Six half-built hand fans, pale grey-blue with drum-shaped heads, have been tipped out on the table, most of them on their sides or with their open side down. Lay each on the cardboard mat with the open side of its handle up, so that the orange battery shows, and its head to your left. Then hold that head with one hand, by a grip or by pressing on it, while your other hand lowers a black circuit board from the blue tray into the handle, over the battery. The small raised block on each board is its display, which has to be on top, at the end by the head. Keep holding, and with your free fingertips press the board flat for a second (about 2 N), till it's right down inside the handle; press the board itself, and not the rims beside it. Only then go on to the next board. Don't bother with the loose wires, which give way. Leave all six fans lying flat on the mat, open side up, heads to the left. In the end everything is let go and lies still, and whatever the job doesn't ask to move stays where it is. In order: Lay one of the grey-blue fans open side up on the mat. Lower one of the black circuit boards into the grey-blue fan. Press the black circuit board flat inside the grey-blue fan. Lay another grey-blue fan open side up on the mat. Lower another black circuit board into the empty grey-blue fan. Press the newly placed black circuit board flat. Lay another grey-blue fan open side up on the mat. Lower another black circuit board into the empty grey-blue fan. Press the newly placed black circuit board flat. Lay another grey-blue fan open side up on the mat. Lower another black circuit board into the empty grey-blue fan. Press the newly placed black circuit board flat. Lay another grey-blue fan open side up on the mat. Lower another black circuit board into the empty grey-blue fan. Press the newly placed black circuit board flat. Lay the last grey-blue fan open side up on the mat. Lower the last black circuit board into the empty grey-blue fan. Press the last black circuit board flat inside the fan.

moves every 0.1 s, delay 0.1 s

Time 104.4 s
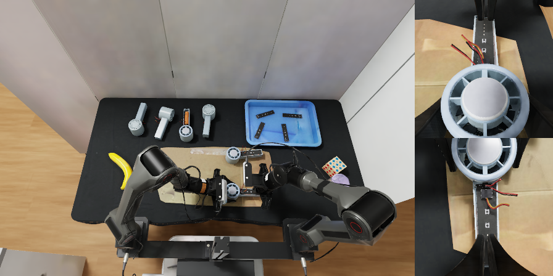C563 R544738315475597502503499600000 L526747317586552498498500400062

R501488501 L504489502501500496506
R500493501 L504481502502500495500
R500494502 L503476502501500495500
R499494503 L498465501501500496500
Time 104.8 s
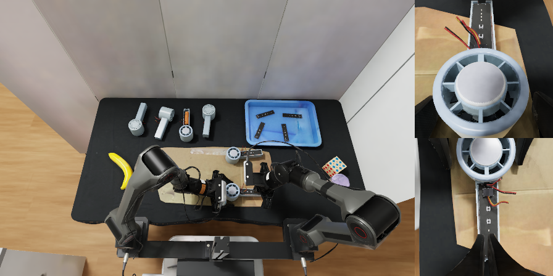C563 R544735315476597501503500600000 L524749316584555498497500400087

R499494503 L493458500500500497500
R500495502 L489456500
R500497501 L488458501499499499500
L486467509498493501500
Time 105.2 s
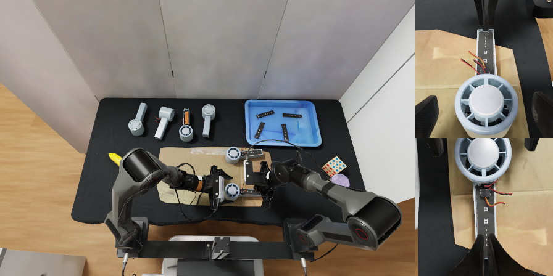C563 R544733316475597502503498600000 L522737317585552499498501400087

L484476515496487502500
L482485523495482503500
L481489528494478503500
L479491532493476503500
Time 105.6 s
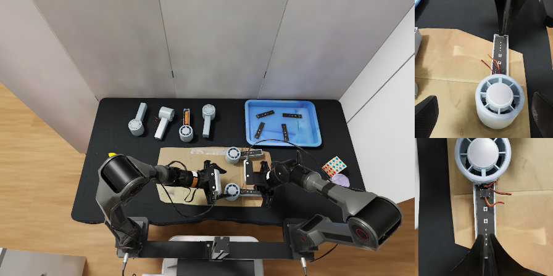C563 R544733316475597502503498600000 L517730321583555506508498400087

L478492533492475503500
L476493532492475502500
L476493532492475502500
L475493532493475502500
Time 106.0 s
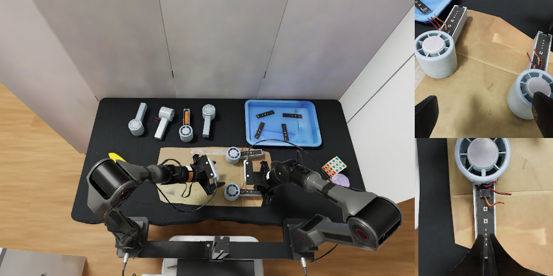C563 R544733316475597502503498600000 L509730332575561525537491408087

L474493533493476503500
L474493535493476503500
L475492537494475503500
L475491539495476503500
